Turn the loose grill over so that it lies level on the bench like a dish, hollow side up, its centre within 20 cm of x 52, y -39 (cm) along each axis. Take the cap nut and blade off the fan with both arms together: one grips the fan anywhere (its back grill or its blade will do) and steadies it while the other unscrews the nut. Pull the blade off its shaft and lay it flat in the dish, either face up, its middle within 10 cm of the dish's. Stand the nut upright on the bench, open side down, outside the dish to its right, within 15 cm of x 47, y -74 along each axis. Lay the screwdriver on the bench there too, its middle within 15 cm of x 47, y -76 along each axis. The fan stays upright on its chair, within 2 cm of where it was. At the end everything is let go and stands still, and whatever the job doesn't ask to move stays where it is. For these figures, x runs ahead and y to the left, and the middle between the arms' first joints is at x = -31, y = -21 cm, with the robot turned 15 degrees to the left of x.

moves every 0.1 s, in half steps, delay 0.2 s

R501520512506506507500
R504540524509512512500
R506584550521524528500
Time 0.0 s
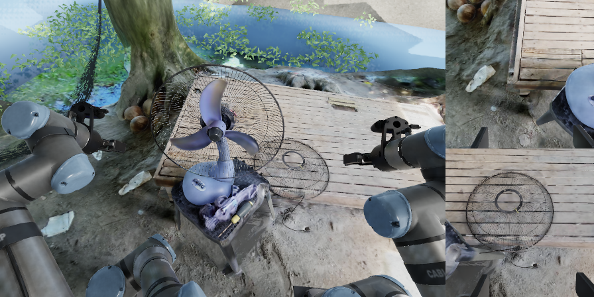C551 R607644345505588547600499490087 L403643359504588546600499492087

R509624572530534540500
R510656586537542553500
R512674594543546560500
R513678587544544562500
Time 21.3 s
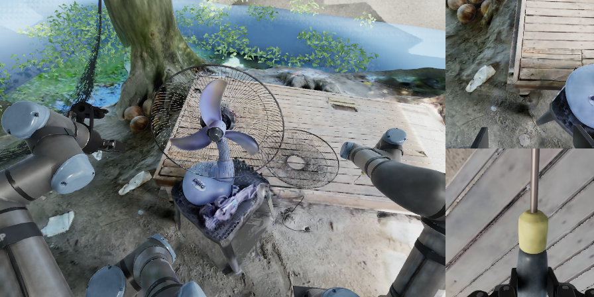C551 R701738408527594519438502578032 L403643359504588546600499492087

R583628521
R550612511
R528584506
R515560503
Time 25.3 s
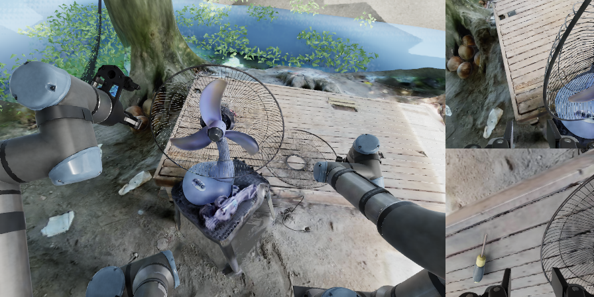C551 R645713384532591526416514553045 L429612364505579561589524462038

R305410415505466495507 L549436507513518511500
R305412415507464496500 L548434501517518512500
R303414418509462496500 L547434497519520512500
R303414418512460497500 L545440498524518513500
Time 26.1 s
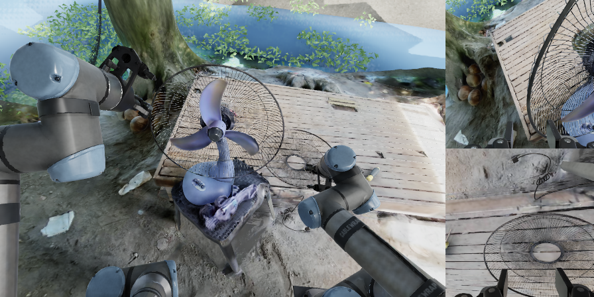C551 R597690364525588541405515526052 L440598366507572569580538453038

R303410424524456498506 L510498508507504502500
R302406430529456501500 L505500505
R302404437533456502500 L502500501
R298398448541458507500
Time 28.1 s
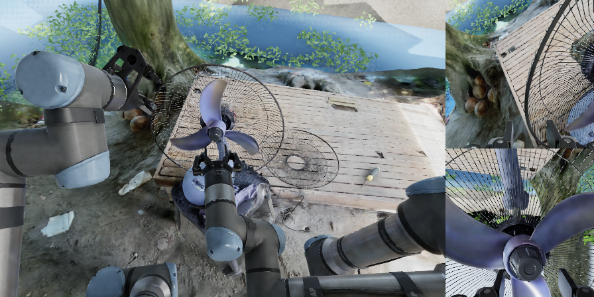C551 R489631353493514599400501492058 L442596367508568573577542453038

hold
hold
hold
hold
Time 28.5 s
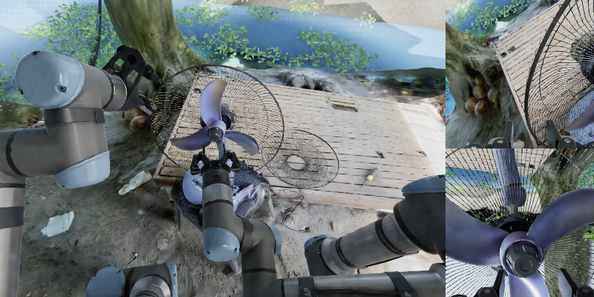C551 R489631353493514599400500492058 L442596367508568573577542453038

hold
R501502506500502500500 L502508508
R501502512502506500500 L502516516
R502502526502510500500 L504532532
R503502538504514501500 L505548546
R505500546504518501500 L505554554
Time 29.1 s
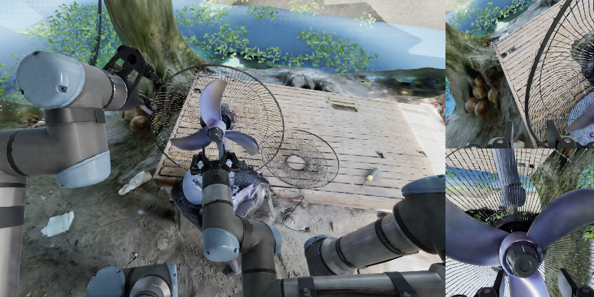C551 R489631353493513599400500493058 L443596367508567574577543453038

R504502550504518501500 L505556556
R506502550504518501500 L505554554
R505502548502516500500 L506550550
R504502544502512500500 L504542542
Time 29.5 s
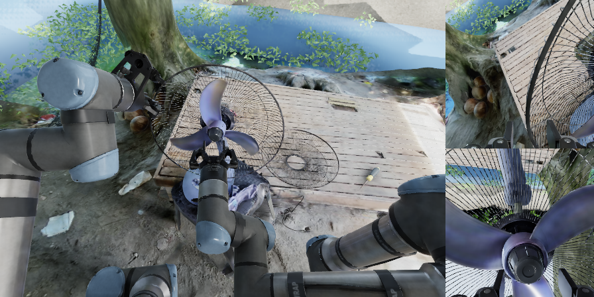C551 R489631358499512599400500499058 L443602373508567574577542453038

R503502540502510500500 L504534532
R504502532502508500500 L503524522
R502500526 L501516514
R502500518 L502510508500498500461
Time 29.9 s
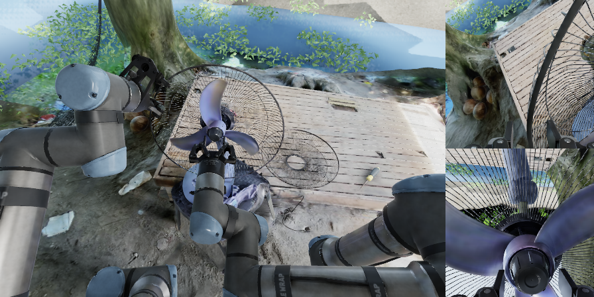C551 R490632363505511599400500505058 L444607379508567574577542453038

R501500512 L501508506500498500461
R501498506 L501506504500498500461
R501498504 L500504502
L500504502498500500474
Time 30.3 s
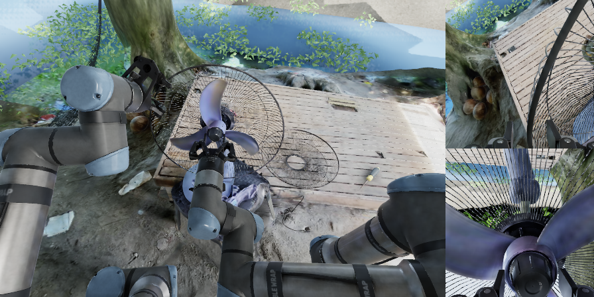C551 R490632366507510599400500507058 L444608380507567574578542453032

L500502500498500500489
hold
hold
hold
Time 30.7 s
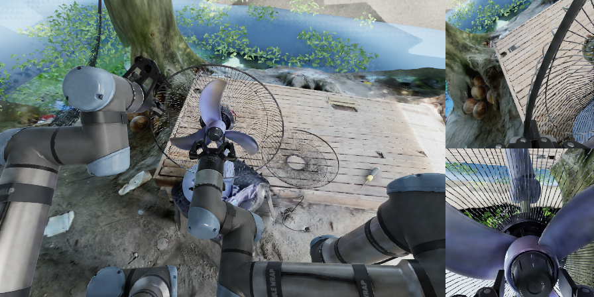C551 R490632366507510599400500507058 L444608380507567574578542454003

hold
hold
R498502499500500500468
R498502499500500500468
R497502497500500500468
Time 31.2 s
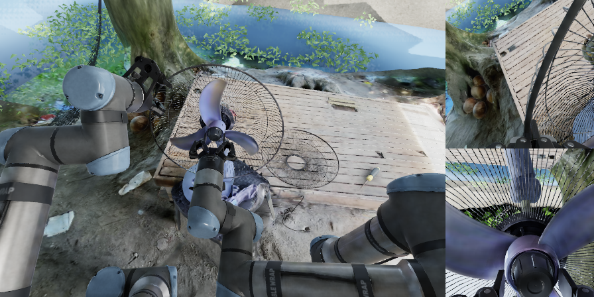C551 R490631366507510599400500507058 L444608380507568573578542453003

R497500497
R497500497497494453483
R499500496492490407485
R499500496490486363485
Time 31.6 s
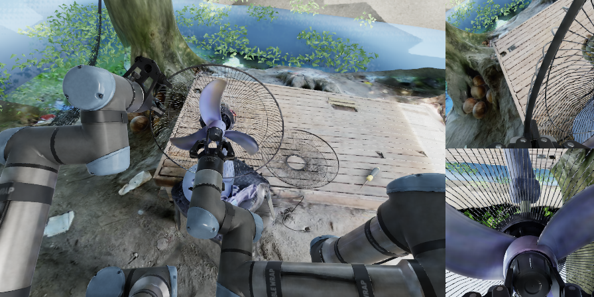C551 R490632366507510599400501507041 L444608380507568573578542453003

R499500494488482332485
R499498494487480316490
R499498494487480308490
R499498494487478300490
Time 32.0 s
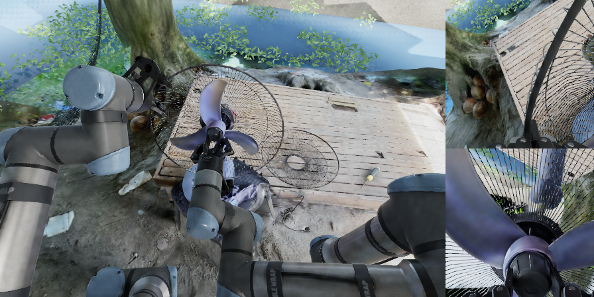C551 R490632366507510599412547502041 L444608380507568573578542453003

R499498494485478294490
R499498494486478285490
R499498494486478277490
R501500496484478269490
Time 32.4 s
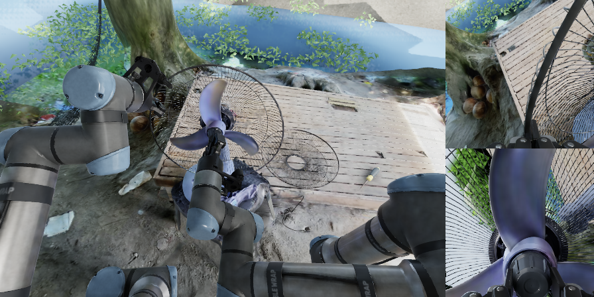C551 R490632365507510599462592493041 L444608380507568573578542453003

R501500494482478264490
R503500495481476258490
R503500495480476256490
R503500495480476254490
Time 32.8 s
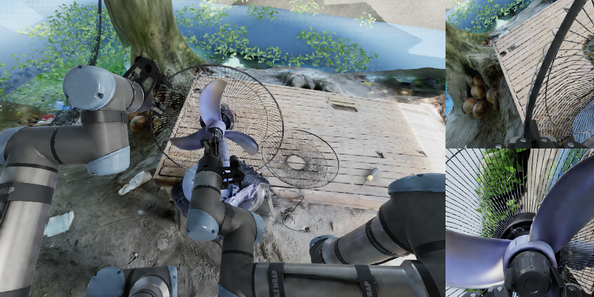C551 R490632365507510599535593488041 L444608380507568573578542453003

R503500495482474253490
R501498496483474257490
R501498496488476295490
R499498496488474289490
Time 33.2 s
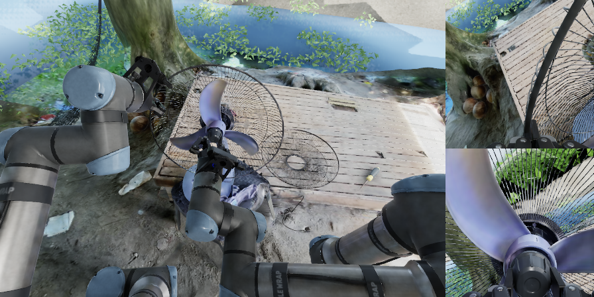C551 R490632364508510599591541489041 L444608380507568573578542453003

R499498496489474281490
R499498496488474270490
R499500494490476295490
R501500494492480319490
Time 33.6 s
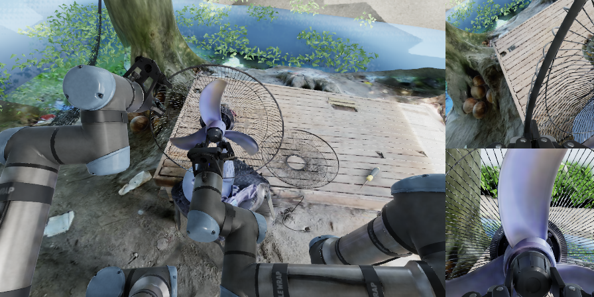C551 R490631364507510599598479496041 L444608380507568573578542453003

R500500492492482346490
R502500489494486374490
R500500492495490411490
R502500493498494447490
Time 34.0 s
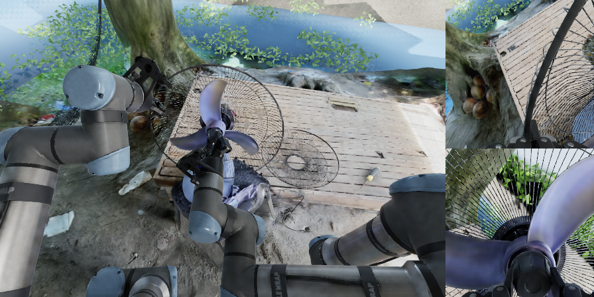C551 R489631364505509599567426503041 L444608380507568573578542453003

R501500496499498471490
R501500498499498486490
R501500498501500494490
hold
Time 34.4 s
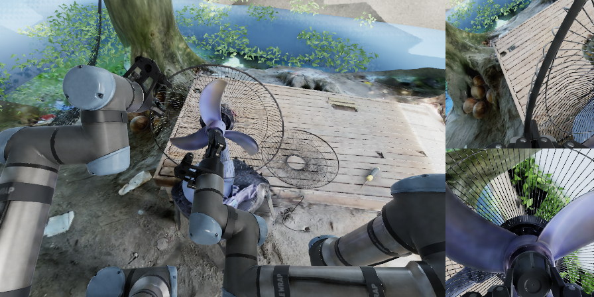C551 R489631363505509599543410506041 L444608380507568573578542453003

hold
hold
hold
hold
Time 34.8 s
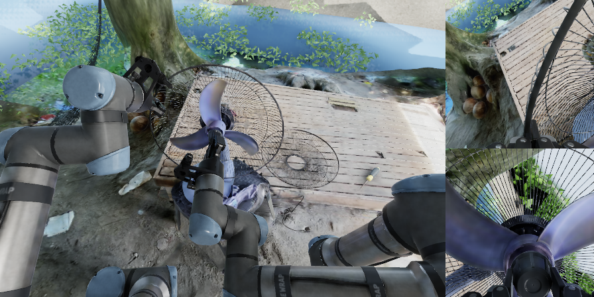C551 R490631363505509599540409506041 L444608380507568573578542453003

hold
R499500494498498500490
R497500488
R498498474496494501490
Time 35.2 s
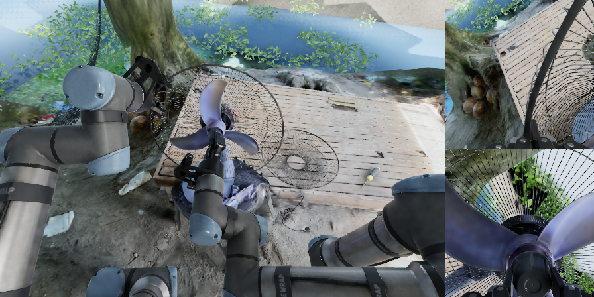C551 R490631363505509599541409506041 L444608380507568573578542453003

R497498462494492501490
R511508450484494510490
R523520443475498516490
R558542441456506531490
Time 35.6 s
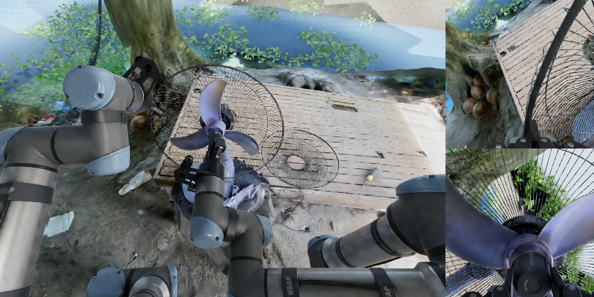C551 R489631360503510599541409508041 L444608380507568573578542453003

R593560443443512545490
R620574444433520553490
R635584447426524561490
R648588448425528565490
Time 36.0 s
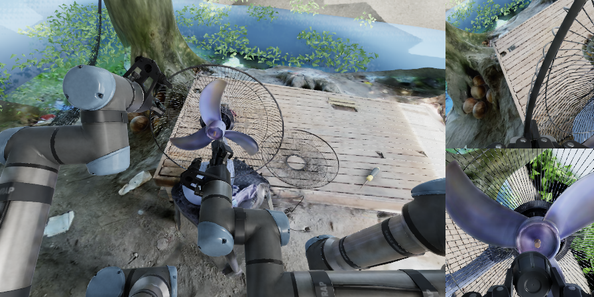C551 R495635353502526597551417521041 L444608380507568573578542453003

R654592449426532567490
R668596454430542566490
R677596458433548565490
R685598466441560563490
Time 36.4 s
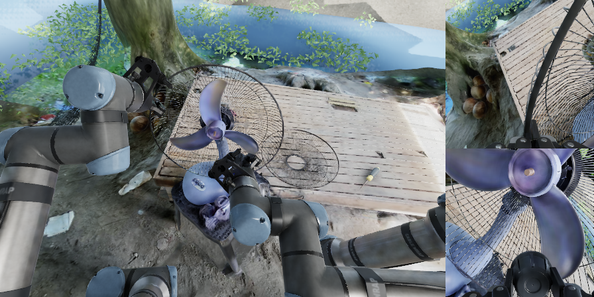C551 R515647347501557582576446537041 L444608380507568573578542453003

R691598475447568560490
R695598488453578554490
R695598500458584549490
R695598517465588543490
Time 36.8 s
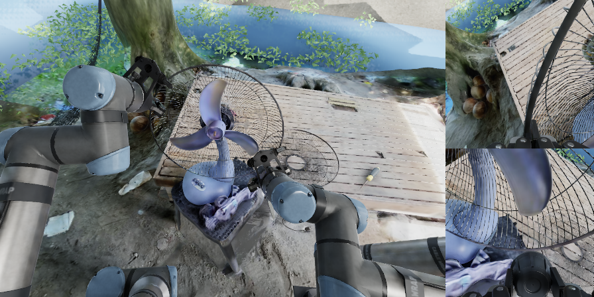C551 R534657344502574567592473528041 L444608380507568573578542453003

R695598531468592539490
R696598547473594535490
R697598560475596533490
R698596572478594530490
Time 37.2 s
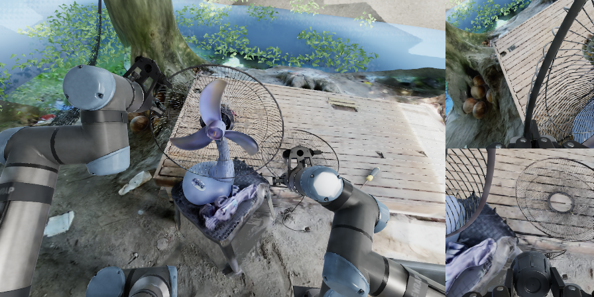C551 R561671346510586551599495490041 L444608380507568573578542453003

R700596580482592527490
R699596584483588525490
R700598588485584522490
R697598593487580522490
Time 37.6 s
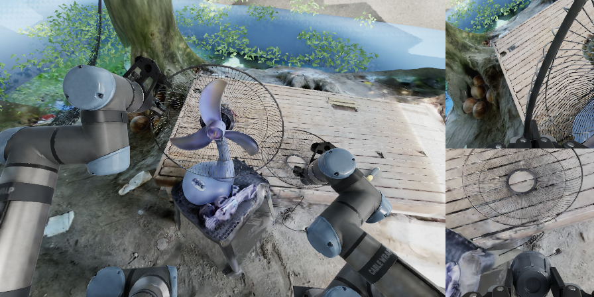C551 R581681353516591539590503457041 L444608380507568573578542453003

R696600595486578520490
R692604598488574519490
R691608600488572519490
R687612601488572519490
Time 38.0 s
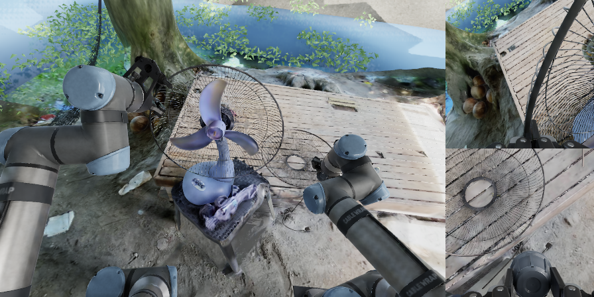C551 R605693364519594527570506429041 L444608380507568573578542453003

R685614604488570519490
R683618604489570521490
R682618607489570521490
R681620605491570521490
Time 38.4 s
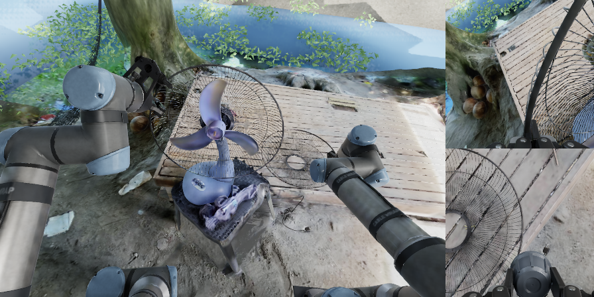C551 R627705376518597516545506411041 L444608380507568573578542453003

R679622605491572523490
R678628599491572523490
R675634596491574523490
R665650586493570522490
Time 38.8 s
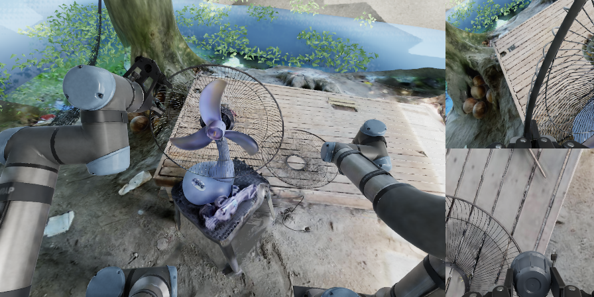C551 R648719389513599507517505402041 L444608380507568573578542453003

R652666577493566520490
R623676559496552517490
R595680543497542513490
R562654528498528509490
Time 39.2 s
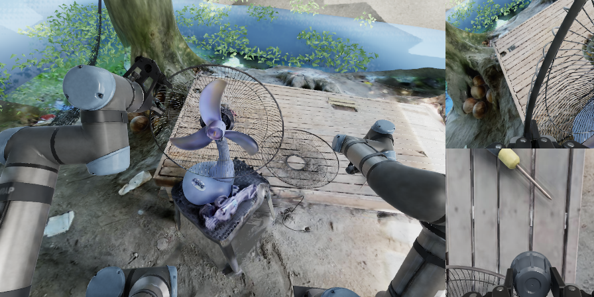C551 R667736400505600501487502401041 L444608380507568573578542453003

R537626518499516506490
R521592509499508504490
R512564505
R507540504
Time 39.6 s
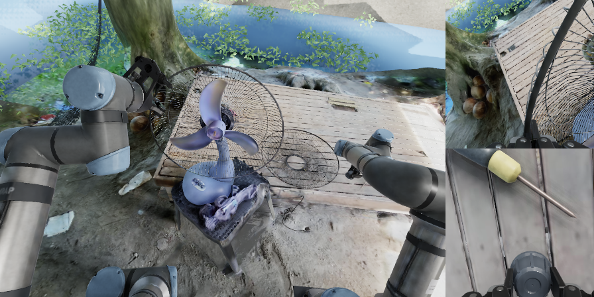C551 R676755404501600499474500404041 L444608380507568573578542453003

R503524503
R503512503
R502506501
R502504501
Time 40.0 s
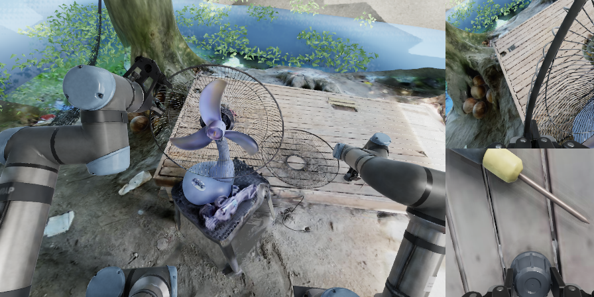C551 R677761404500600499473499404041 L444608380507568573578542453003

hold
hold
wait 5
R498498500500500500525
R498496500500500500525
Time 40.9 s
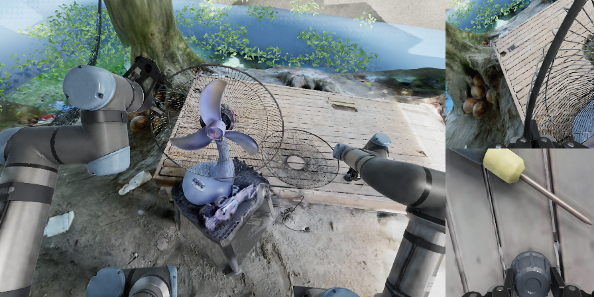C551 R677762404500600499473499404041 L444608380507568573578542453003

R500496500500500500525
R500494500500500500525
R491472498501498498515
R484450494501496498500
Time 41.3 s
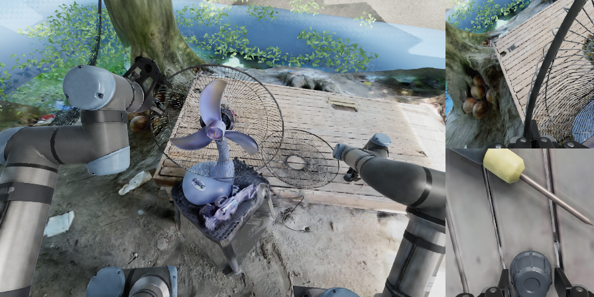C551 R677762404500600499473499404057 L444608380507568573578542453003

R454410480502486493500
R426378466502478491500
R391364448503466487500
R364362432505458485500
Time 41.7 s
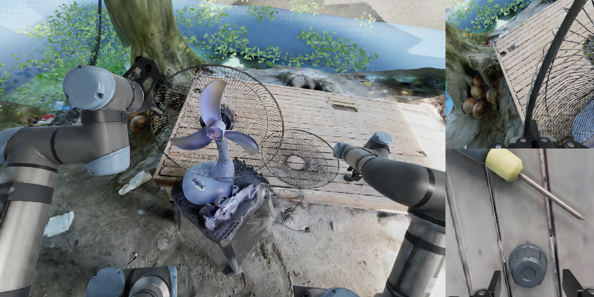C551 R675756404501600500475500403066 L444608380507568573578542453003

R345370418506452482500
R333380411507448480500
R326388402509446479500
R323394398512444481500
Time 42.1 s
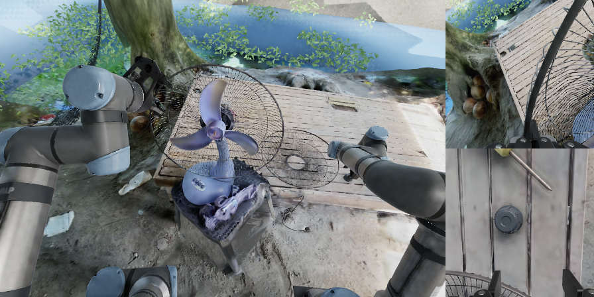C551 R660740397506600502491503400066 L444608380507568573578542453003

R321398395512444481500
R321402395512444483500
R321404395513442485500
R319404395515442484500
